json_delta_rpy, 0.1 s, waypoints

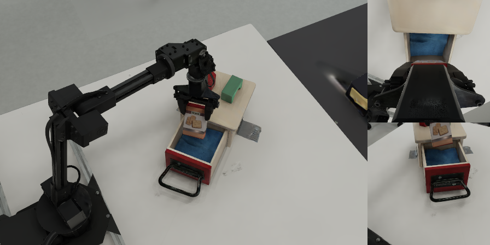R 337 56 181, -8 -20 -98, 71 -70 9, 49. Camera 98 -405 977, 21 48 -85, 91 -42 -1

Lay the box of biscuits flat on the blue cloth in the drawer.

{"arm": {"position": {"x": 4.5, "y": -10.9, "z": -17.2}, "rotation": {"roll": -2.5, "pitch": 3.5, "yaw": -2.9}, "grip": 0.12}}
